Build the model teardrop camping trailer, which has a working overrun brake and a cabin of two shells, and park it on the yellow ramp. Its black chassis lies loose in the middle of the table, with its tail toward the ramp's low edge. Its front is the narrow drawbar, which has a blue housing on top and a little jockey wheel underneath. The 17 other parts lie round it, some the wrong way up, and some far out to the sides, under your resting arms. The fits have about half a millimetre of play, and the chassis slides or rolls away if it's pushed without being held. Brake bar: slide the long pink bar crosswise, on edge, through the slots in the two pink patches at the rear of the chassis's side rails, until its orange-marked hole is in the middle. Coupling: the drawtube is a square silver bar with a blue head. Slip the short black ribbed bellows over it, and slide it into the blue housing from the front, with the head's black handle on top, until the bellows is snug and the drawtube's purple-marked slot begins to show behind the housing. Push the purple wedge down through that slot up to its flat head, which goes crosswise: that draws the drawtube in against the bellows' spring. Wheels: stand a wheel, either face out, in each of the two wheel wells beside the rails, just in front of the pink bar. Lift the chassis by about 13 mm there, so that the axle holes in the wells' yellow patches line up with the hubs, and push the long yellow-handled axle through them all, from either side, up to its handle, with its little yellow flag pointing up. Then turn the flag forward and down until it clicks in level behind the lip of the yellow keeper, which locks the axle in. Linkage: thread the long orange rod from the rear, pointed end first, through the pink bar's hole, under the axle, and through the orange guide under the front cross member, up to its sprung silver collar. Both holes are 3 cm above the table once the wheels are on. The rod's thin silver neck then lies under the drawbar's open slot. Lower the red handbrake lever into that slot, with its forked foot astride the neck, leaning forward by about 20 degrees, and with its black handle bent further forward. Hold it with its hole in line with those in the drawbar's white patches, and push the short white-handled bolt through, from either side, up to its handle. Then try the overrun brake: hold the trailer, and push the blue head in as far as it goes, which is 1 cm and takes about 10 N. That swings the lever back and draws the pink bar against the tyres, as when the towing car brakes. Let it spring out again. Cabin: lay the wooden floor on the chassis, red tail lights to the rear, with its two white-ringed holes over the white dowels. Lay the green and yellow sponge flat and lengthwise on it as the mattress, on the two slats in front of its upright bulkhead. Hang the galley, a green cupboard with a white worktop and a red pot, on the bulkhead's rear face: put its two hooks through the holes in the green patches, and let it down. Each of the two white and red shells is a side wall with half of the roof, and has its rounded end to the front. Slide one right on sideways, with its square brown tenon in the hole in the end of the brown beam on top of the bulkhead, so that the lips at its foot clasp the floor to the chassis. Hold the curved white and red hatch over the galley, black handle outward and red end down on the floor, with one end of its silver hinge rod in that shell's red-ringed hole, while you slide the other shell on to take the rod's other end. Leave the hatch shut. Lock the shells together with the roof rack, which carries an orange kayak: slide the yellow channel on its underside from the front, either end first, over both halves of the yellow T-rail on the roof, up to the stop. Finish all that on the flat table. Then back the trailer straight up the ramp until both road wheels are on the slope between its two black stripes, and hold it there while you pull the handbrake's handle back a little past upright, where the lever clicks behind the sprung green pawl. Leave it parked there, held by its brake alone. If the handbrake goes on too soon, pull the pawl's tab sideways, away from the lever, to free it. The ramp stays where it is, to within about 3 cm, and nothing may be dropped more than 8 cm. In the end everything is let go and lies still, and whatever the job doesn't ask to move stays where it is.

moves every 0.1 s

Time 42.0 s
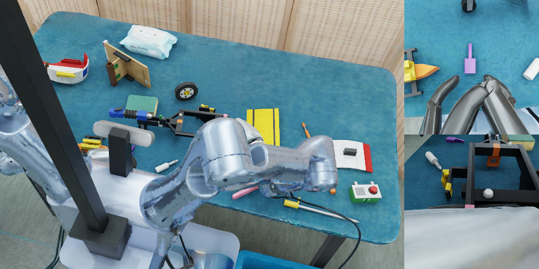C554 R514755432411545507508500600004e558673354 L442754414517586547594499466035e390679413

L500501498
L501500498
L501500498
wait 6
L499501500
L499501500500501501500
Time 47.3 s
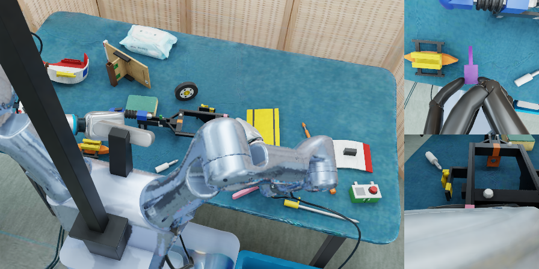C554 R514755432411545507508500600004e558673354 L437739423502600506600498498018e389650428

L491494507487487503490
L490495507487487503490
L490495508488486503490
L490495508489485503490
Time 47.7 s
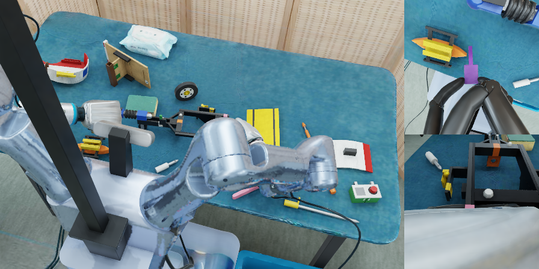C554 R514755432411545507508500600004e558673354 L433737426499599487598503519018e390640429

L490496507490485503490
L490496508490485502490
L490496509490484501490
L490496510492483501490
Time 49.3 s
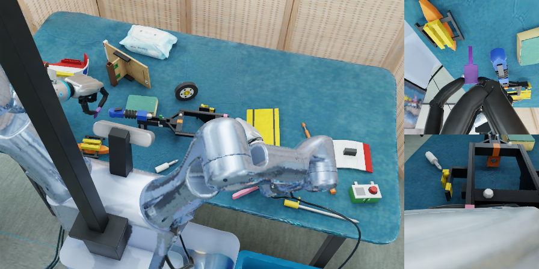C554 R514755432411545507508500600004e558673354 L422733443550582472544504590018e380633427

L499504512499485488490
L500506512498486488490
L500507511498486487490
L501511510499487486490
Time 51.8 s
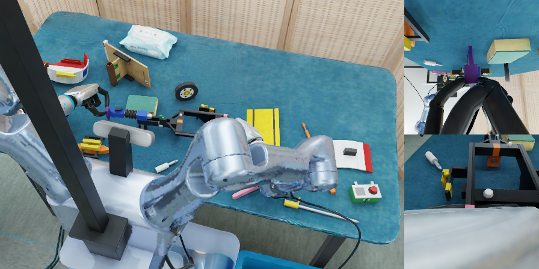C554 R514755432411545507508500600004e558673354 L426744451582556493509499600018e373653422

L510500499
L510500499
R498500500 L500500500500500500490
R497499500 L500500500
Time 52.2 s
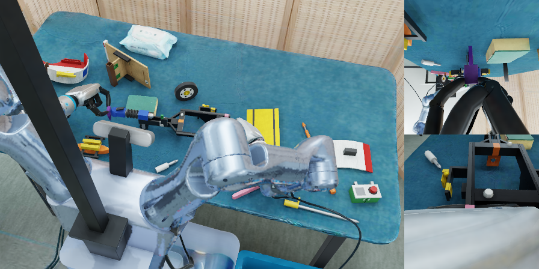C554 R515755432411545508509500600004e558673354 L426744452582556494509498600018e374654422

R497499500
R497499500
R498500500
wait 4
L502499499
L503498499
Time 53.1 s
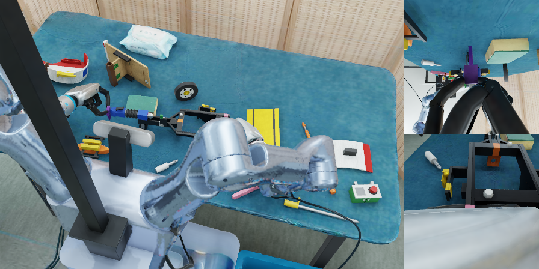C554 R515755432411545507508500600004e558673354 L426744452582556494509499600018e374654422

L505498498
L504499499
L504499500
L506499499
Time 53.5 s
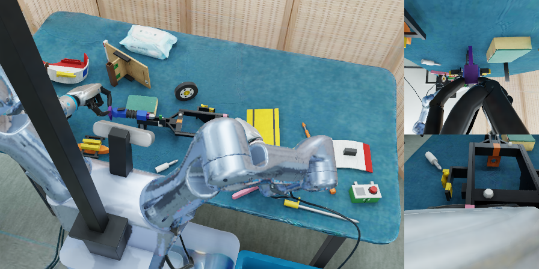C554 R514755432411545507508500600004e558673354 L428743452582557494509498600018e375654422

L506499499
L506500498
L504500499
L503500499
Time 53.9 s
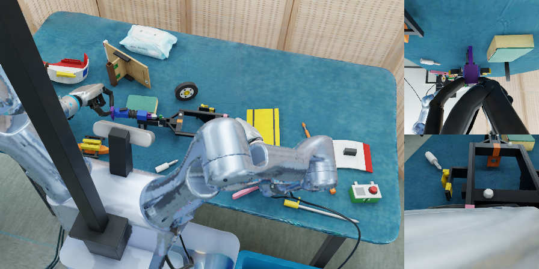C554 R514755432411545507508500600004e558673354 L429743451582557494509498600018e376655422

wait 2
L500500500
L498500500
L497500500
L495500500
L494500501
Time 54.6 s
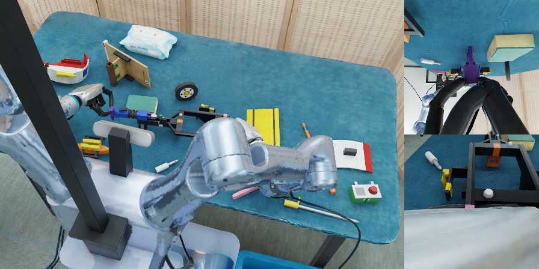C554 R514755432411545507508500600004e558673354 L429743451583556493509499600018e375654422

L494500501
L492499501
L489498502
L499496511
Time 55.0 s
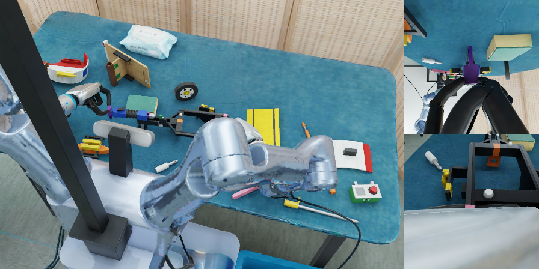C554 R514755432411545507508500600004e558673354 L427742452583556493509499600018e375653422

L509496521
L516494527
L519494527
R498499499 L522493527
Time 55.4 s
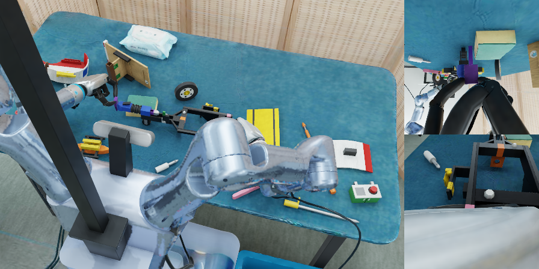C554 R516755432411545509510500600004e558673354 L432741462582557494508499600018e379649425

R495499499 L526491528
R493500498 L529490528
R490500497501497500500 L532489527501502498490
R488500496500496500500 L528490517501503497490
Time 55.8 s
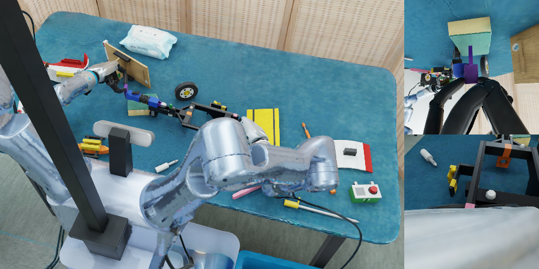C554 R519755433412546511512499599004e558673354 L439739473581558495507498600018e386645428

R485501495500496501500 L534487506500503497490
R483501495500495501500 L542485501500503497490
R482501495500495500500 L545484498500504496490
R481501495500495500500 L538487481499504497490
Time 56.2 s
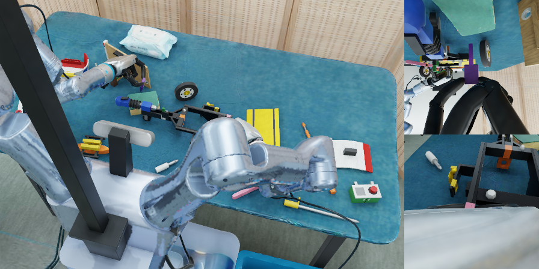C554 R514755432411545507507499600004e558673354 L454734473583555492511497599019e393643430

L511491476
R503500501 L507494482
R502500501 L504495483e500506499
L502495477e501509499
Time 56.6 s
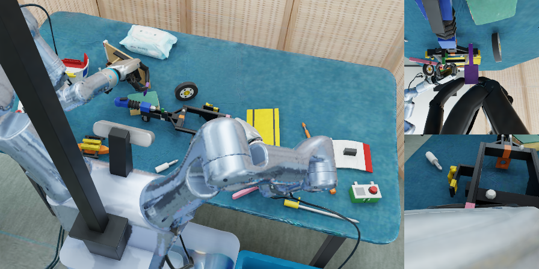C554 R514755432411545507508499600004e558673354 L458731464583556492512498599019e395644430

L503496471
L500496477
L499496483501500500490
L498499491
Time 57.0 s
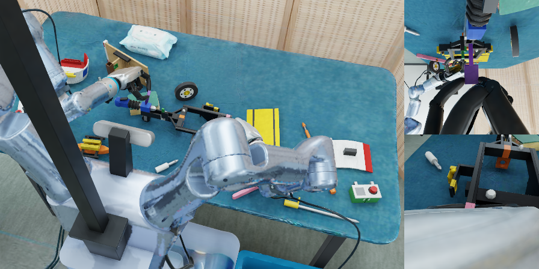C554 R514755432411545507508499600004e558673354 L459729455583555492512498599019e397647429

L497500493
L497500492
L497500491
L497500493
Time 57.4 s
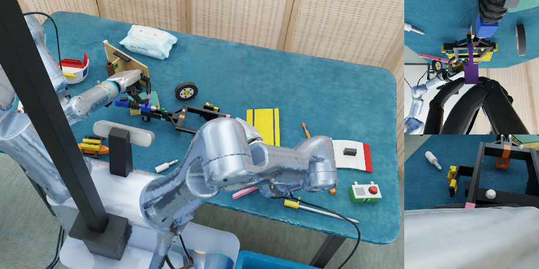C554 R514755432411545507508499600004e558673354 L459729451583555491512497599019e398649429

L497500494
L498500494
L498500494
L498500495
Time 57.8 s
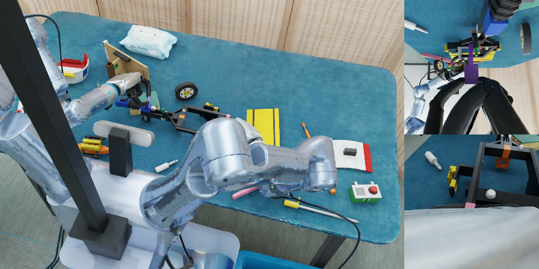C554 R514755432411545507508499600004e558673354 L460728448583555491512497599019e399650429

L497500498
L497501501
L497501502
L497501502
L497501502
L497501502
L498500502
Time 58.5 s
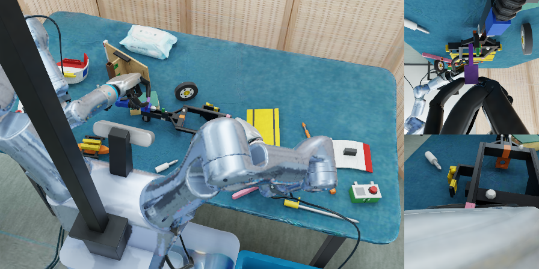C554 R514755432411545507508499600004e558673354 L459728448583555492512497599018e399651429

L498500501
hold
hold
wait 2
L492490506497501495490
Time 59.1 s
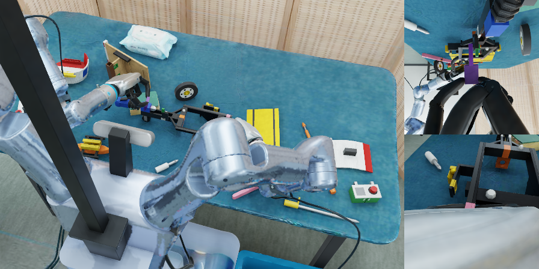C554 R514755432411545507508499600004e558673354 L459727448584554491512498599018e397649429

L484480512494503490490
L472484517496502493490
L467493514498501498490
L472498510
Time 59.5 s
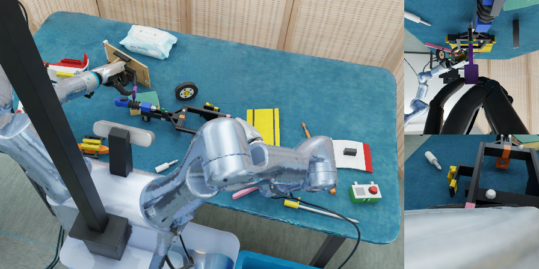C554 R514755432411545507508499600004e558673354 L448722454588547487513502599018e383638428

L472498511
L470499512
L470500513
L472504511
